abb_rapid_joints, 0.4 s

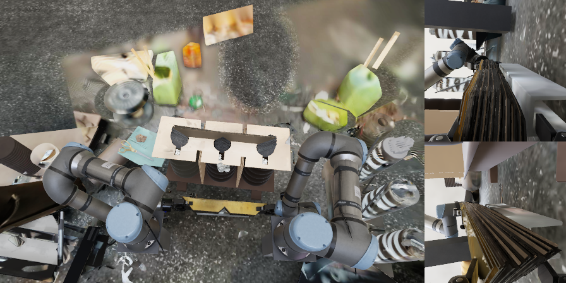R joints -105 -193 -115 -12 159 -50, 182 -229 -362, -2 97 -23, -5 -23 -97, 66. L joints -20 -196 -115 -45 68 264, 188 140 -354, 3 -100 -8, -8 7 -99, 79. Camera -122 1 1061, 45 3 -89, 5 -100 -1
T_ROB_R: MoveAbsJ [-105.2,-193.2,-115.3,-12.3,159.1,-50.1], vmax, fine, tool0;
T_ROB_R: g_MoveTo 65.9;
T_ROB_L: MoveAbsJ [-20.3,-195.8,-114.6,-45.1,68.2,263.6], vmax, fine, tool0;
T_ROB_L: g_MoveTo 78.9;

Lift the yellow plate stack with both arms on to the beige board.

T_ROB_R: MoveAbsJ [-105.2,-191.8,-117.1,-11.9,159.3,-50.1], vmax, fine, tool0;
T_ROB_R: g_MoveTo 25.6;
T_ROB_L: MoveAbsJ [-20.6,-194.5,-116.3,-45.1,67.8,263.6], vmax, fine, tool0;
T_ROB_L: g_MoveTo 39.5;
